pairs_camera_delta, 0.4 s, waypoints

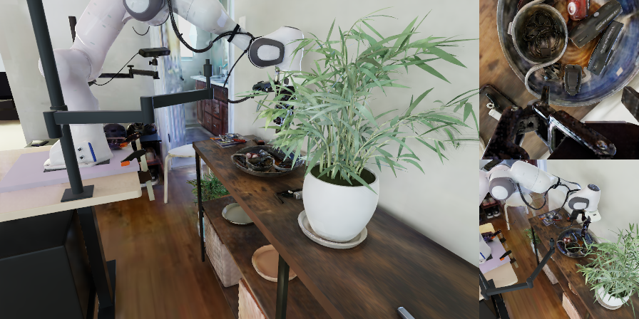R 159 -105 1020, -3 93 36, 46 -31 83, 87. Camera 423, 0 -93 -36

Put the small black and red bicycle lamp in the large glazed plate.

position x=+2 y=+2 z=-1 rotation rx=-0.2 ry=+0.0 rz=+0.0 grip=+1
